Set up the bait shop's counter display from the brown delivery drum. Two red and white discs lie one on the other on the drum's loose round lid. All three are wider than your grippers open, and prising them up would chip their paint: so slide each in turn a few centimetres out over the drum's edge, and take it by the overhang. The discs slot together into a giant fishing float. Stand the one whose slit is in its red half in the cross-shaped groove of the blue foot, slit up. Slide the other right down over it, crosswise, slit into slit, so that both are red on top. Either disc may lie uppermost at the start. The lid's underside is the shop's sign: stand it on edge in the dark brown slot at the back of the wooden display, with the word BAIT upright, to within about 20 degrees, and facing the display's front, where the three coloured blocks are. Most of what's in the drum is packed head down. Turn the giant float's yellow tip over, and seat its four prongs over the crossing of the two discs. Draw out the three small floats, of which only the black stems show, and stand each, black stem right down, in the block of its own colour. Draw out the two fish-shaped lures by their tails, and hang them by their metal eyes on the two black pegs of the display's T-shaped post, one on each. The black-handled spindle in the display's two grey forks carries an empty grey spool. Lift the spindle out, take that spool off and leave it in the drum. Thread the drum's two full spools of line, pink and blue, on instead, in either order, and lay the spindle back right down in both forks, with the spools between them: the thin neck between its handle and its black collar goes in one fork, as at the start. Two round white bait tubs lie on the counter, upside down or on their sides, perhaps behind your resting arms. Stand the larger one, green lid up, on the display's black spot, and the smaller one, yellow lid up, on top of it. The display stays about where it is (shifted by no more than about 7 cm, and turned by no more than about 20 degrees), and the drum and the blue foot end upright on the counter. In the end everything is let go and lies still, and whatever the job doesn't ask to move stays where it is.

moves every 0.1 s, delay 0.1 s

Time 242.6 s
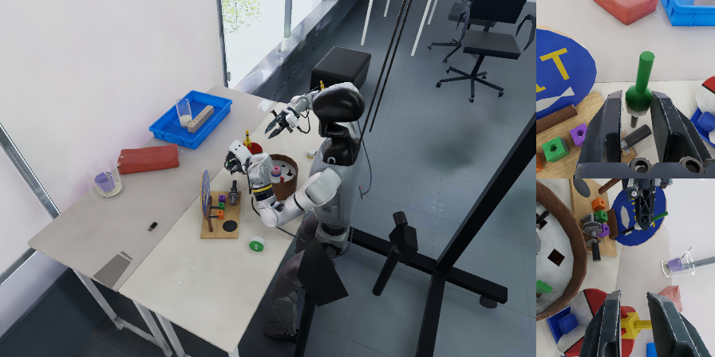C545 R496693504429541442438426524018e570661525 L459705468426552543550501586017e505707416

R500502501495503493500 L486510471496495507490
R501502501496503493500 L488509473499496505490
R501502500496502493500 L489510475501497503490
R501502500496502493500 L488512472500497503490
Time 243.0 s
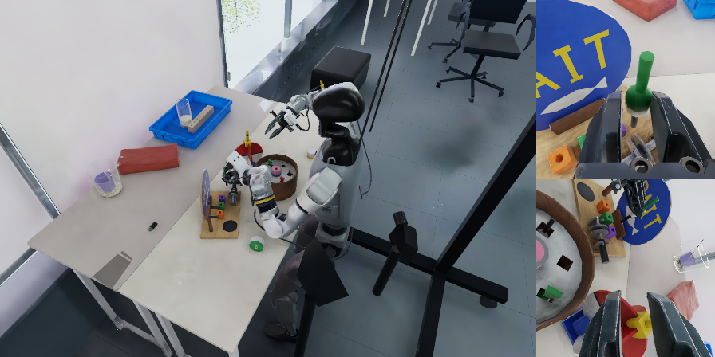C545 R496694504431544443433431529018e570661525 L457709461424550541550504587017e508709408

R501502500496502494500 L489508477500497503490
R500502500496502495500 L490506480500497503490
R500501500497501496500 L491505483500497502490
R500501500497502495500 L492506486499497502490
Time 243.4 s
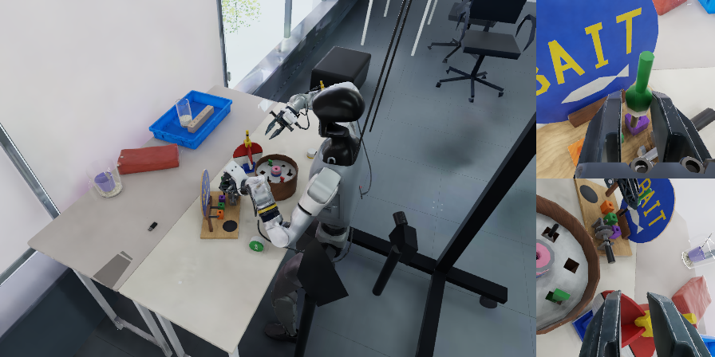C545 R497695504432546442430437532018e570661525 L455712456424549542550504586017e511709401

R500502499497502494500 L493508489499496501490
R501502499496502494500 L494510491499496501490
R501502500496502494500 L495511492499496501490
R500501500496502494500 L495512492498497501490
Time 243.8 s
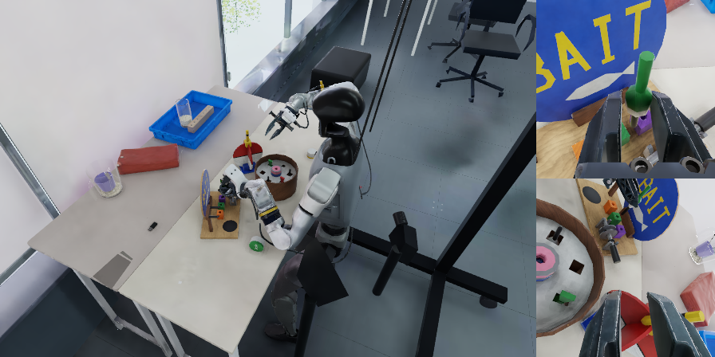C545 R497695504434549442426443536018e570661525 L455714456423548542550504587017e513710399

R500501500497501495500 L495510492498497501490
R500500499498500497500 L495507491498497500490
L495504491498496500490
L495504491498496500490
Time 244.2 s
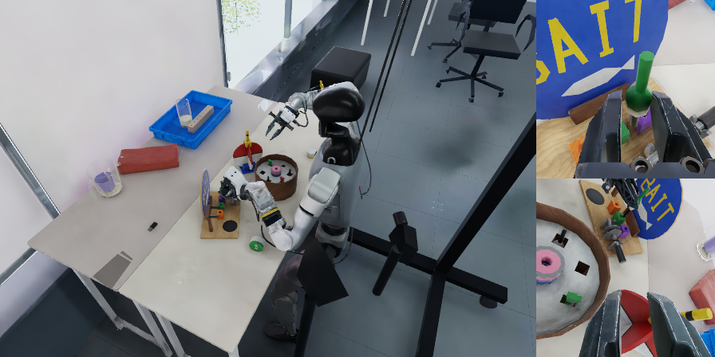C545 R497696504436550442424446537018e570661525 L455715456423547543550504586017e513710399

L495504491498497500490
L496503492498497500490
L496503492498497500490
L496503492499497500490
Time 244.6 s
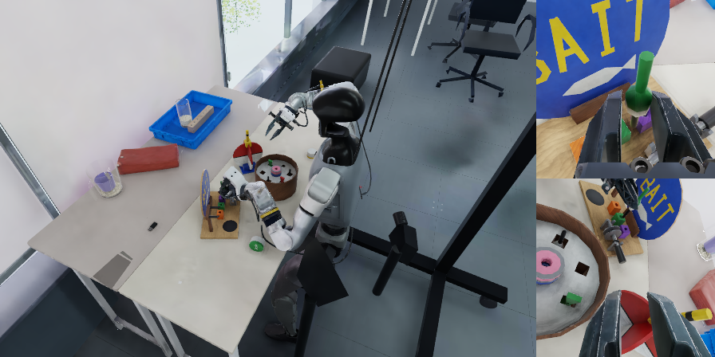C545 R497696504436550442424447537018e570661525 L454716456423548542550504587017e513710399

L496503492499497500490
L495502492499497501490
L495503491499496501490
L495503491498496500490
L495503491498496500490
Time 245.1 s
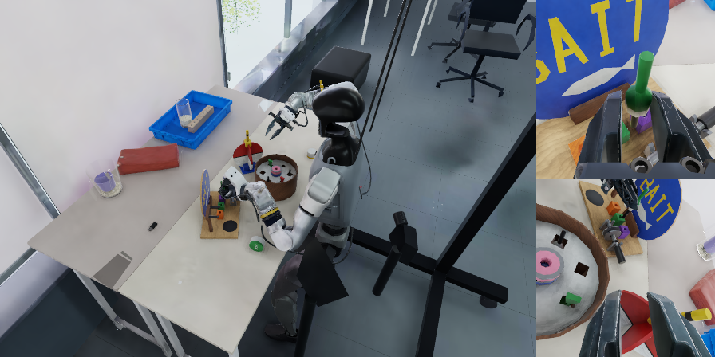C545 R497696504436550442424447538018e570661525 L454716455423547542550504587017e514710399

L496503492498497500490
L496503493499497500490
L496503493499497500490
L496503492498497500490
L496503492498497500490
L496503492498497500490
L496502493499497500490
L496502493499497500490
L496502493
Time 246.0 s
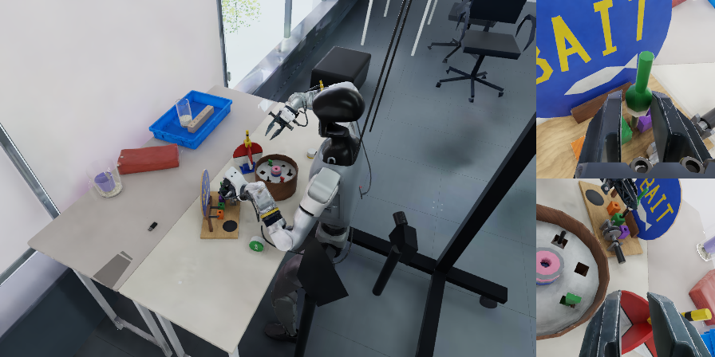C545 R497696504436550442424447538018e570661525 L454716455423548542549504587017e514710399

L497503494
L497503494
L497502494
L497502494
L497502494
L497502494
L497503495
L498502496
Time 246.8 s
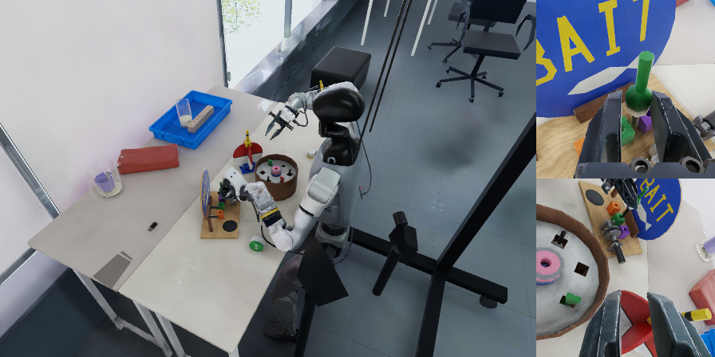C545 R497696504436550442424447538018e570661525 L454716454422548541548504587017e514710399

L498501497
L499501497
L499501498
L499500498
L498500498
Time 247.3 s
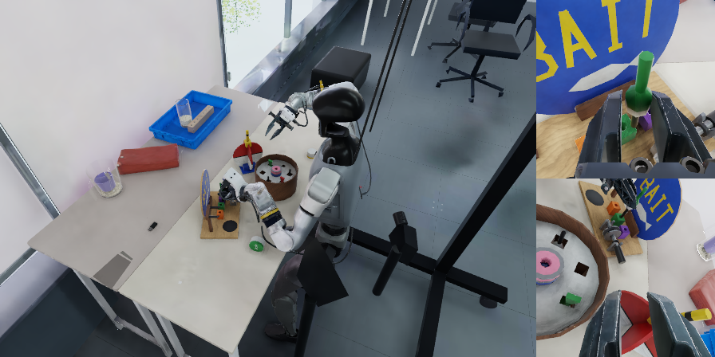C545 R497696504436550442424447538018e570661525 L454717454422548540548504588017e514710398

L498500498
L498500498
L498500498
L498499498
L498500498
L499500498
L499500498
L499499498
L499500498
L499500498
L499500498
L498499498
L498499498
L499499499
L499500499
L498501497
L497502496500500502490
L496503494
L496503494
L497502496
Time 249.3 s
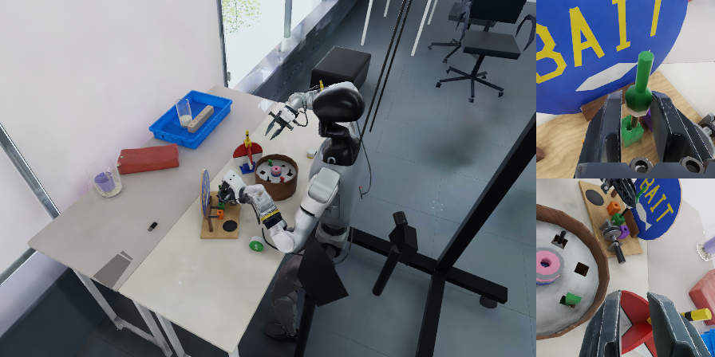C545 R497696504436550442424447538018e570661525 L453717452422547540548505588017e515710397

L498501498
L499501498
hold
hold
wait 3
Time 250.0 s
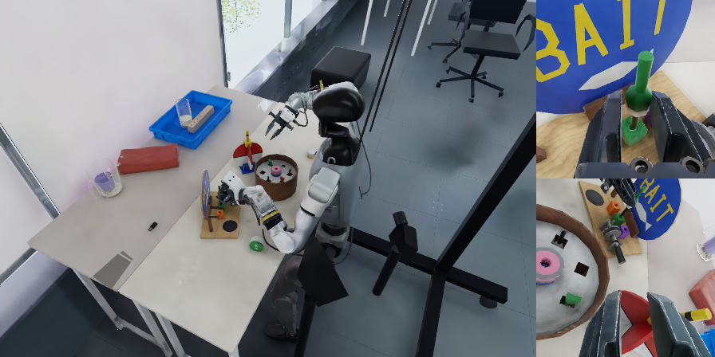C545 R497696504436550442424447538018e570661525 L453718452422547540548505588017e515710397

hold
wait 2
L500501501501500501490
hold
L500502501
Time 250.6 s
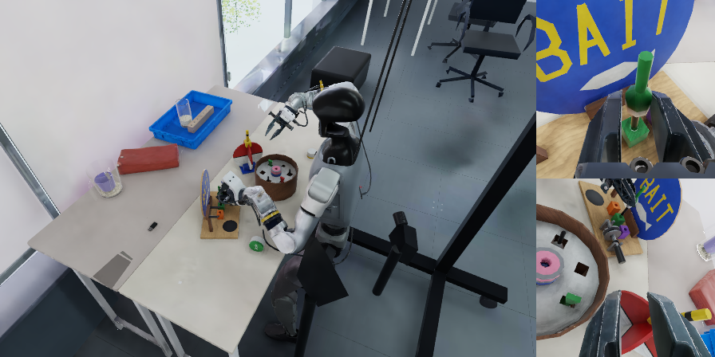C545 R497696504436550442424447538018e570661525 L452718452421546540547505588017e515710396

L501502502
L501503502
L501503502
L501503502
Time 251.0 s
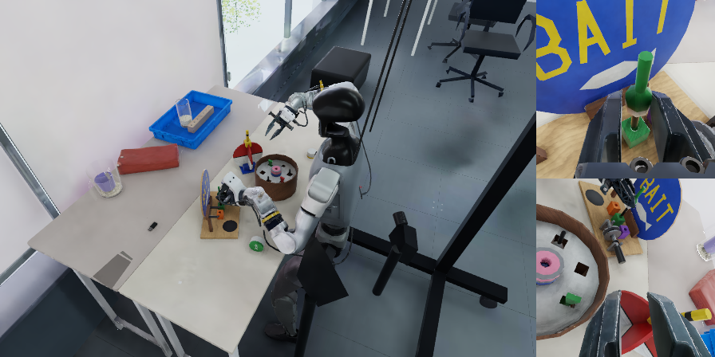C545 R497696504436550442424447538018e570661525 L452718452421546540547505588017e516710396

L501503501
L501503502
L501504502
L500505502
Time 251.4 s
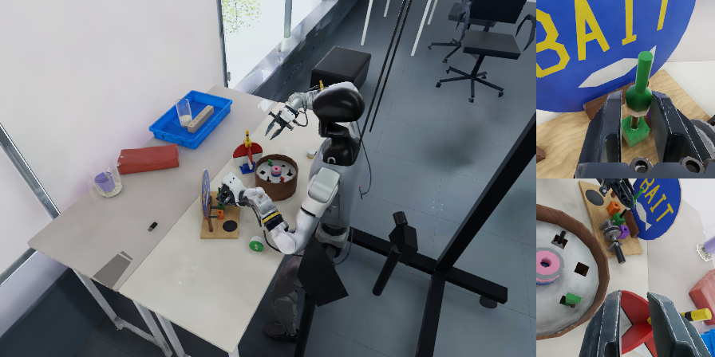C545 R497696504436550442424447538018e570661525 L452719452421546540547505588017e516711396

L500505502
L500505502
L500506502
L500507502
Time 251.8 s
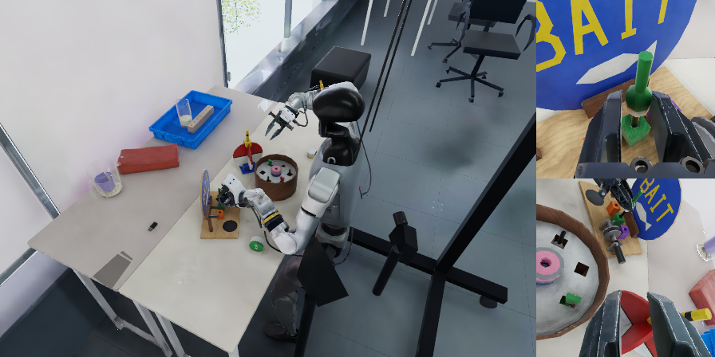C545 R497696504436550442424447538018e570661525 L452721452421546540547505588017e517711396

L500508502
L500506502
L500505502
L500506502
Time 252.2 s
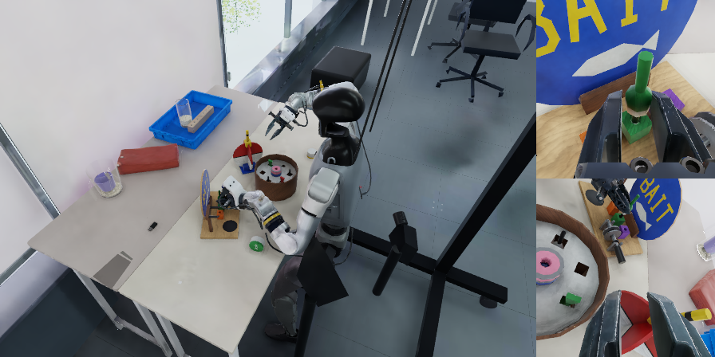C545 R497696504436550442424447538018e570661525 L452724452421547540547505588017e518711396

L501505502
L501505502
L501506502
L501505502
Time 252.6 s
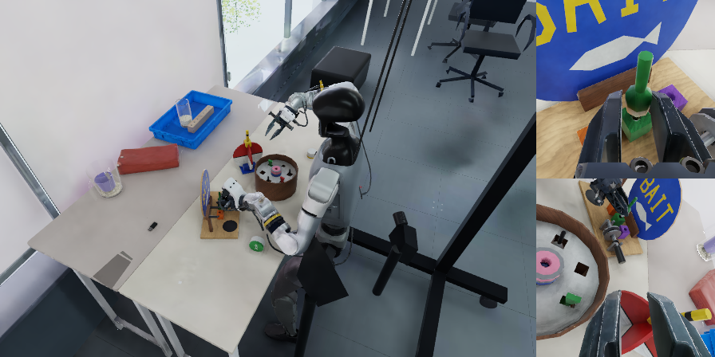C545 R497696504436550442424447538018e570661525 L452726452421546540547505588017e518712396

L501503502
L500500500
hold
hold
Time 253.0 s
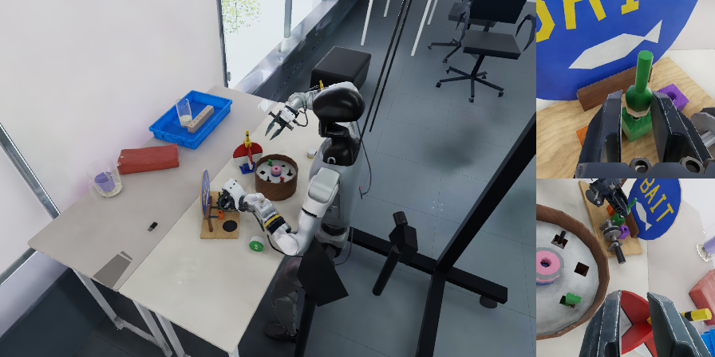C545 R497696504436550442424447538018e570661525 L452726452421546540548505588017e519712396

hold
hold
R502504496501498498500 L500500501500500500519
R504508491502495495500 L500500501500500500519
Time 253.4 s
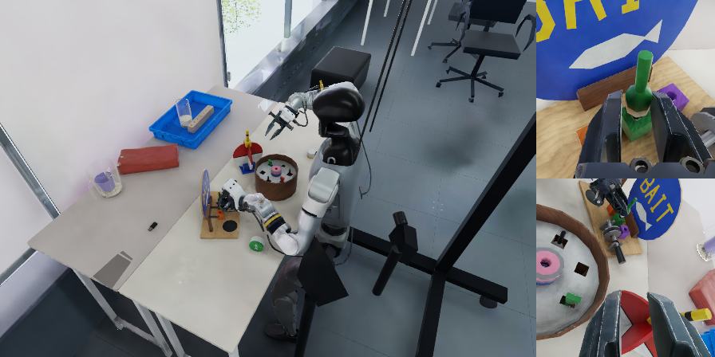C545 R497696503437551441423447537018e569661525 L452726452421546540547505588026e519712396

R505511488504493493500 L500500501500500501515
R506512487505492493500
R506511488505492493500 L508496498
R506510488505492493500 L514493493
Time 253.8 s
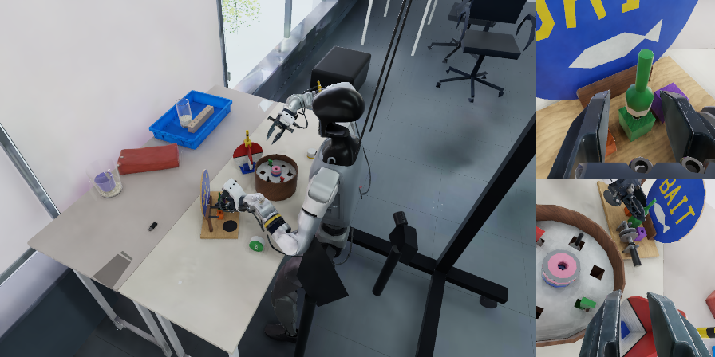C545 R499699499446557438417452529018e568662525 L452726451421546540547505588035e520712395

R507510489505492494500 L524486490
R507510490506492494500 L529482488
R507510490506492494500 L525480503506506496500
R507509490506492494500 L517479519511511492500
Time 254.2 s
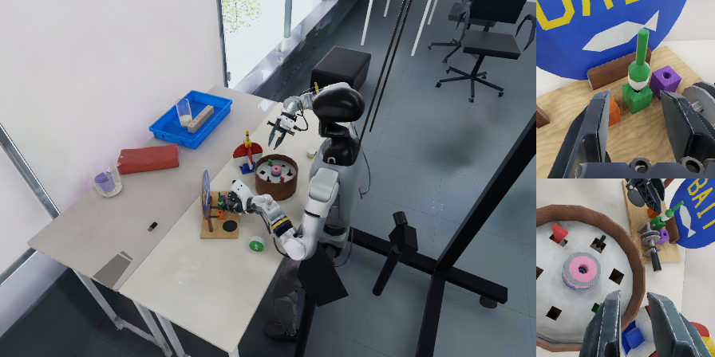C545 R501702496456564437411458518018e565662526 L461722448421546541548504588035e522711392

R508509491506493494500 L511481527514515489500
R508509492506493494500 L510484527514517488500
R508508493507492494500 L509486523513517488500
R508508493507492494500 L508486520512518488500
